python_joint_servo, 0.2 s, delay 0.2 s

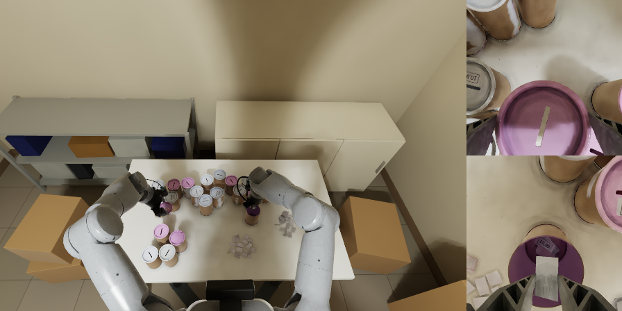R joints 19 -74 -56 -68 119 52 12, 519 -131 139, 5 3 -100, 61 -79 1, 16. L joints 147 56 -100 -73 -83 3 -49, 491 294 177, 13 -32 -94, -93 -37 0, 70. Camera -50 16 1208, 64 -4 -77, -2 -100 3
right.servo_j([0.335, -1.291, -0.969, -1.180, 2.074, 0.911, 0.207])
right.gripper.move(0.016)
left.servo_j([2.559, 0.970, -1.750, -1.268, -1.446, 0.046, -0.860])
left.gripper.move(0.070)

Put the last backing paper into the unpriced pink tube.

right.servo_j([0.237, -1.363, -1.059, -1.101, 2.108, 0.819, 0.235])
right.gripper.move(0.001)
left.gripper.move(0.055)
